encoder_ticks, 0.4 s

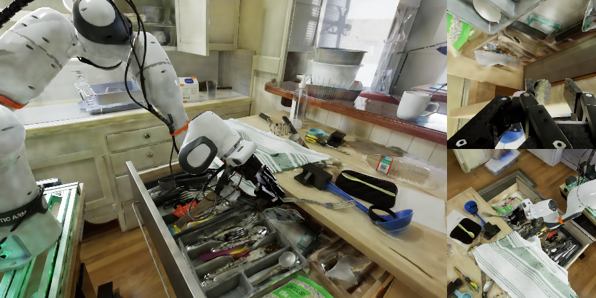R joints 33 49 -44 -125 19 200 31, 670 -204 -9, 58 -51 -64, 66 75 -1, 39. Camera 273 -598 417, 40 80 -45, 90 -43 4
2429,2602,1551,626,2269,4328,2405,39

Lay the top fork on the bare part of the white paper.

2441,2598,1542,609,2278,4342,2406,38
